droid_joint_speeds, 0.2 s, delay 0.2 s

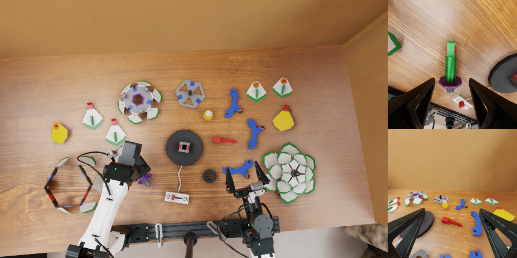R joints 8 4 1 0 -3 4, 240 -208 185, 98 18 -2, 18 -98 -7, 96. L joints -16 89 59 -61 1 -51, 246 179 85, -1 0 -100, 59 -81 0, 61. Camera 271 -28 1115, 12 -2 -99, -4 -100 1

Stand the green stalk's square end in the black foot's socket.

[0.00, 0.00, 0.00, 0.00, 0.00, 0.00, 0.00, 0.01, 0.08, -0.17, 0.24, 0.01, 0.02, 0.48]
